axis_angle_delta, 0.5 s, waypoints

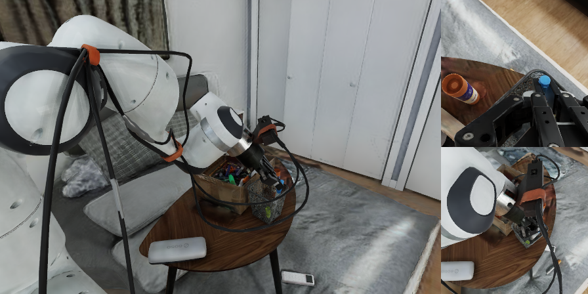R 570 -113 122, 35 -53 -77, -82 -57 2, 12. Camera -38 -365 586, 71 54 -46, 59 -81 -5

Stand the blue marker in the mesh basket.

position: 0.4 -0.2 -0.1; rotation: 0.09 -0.59 -0.80 1.9; gripper: 0.0
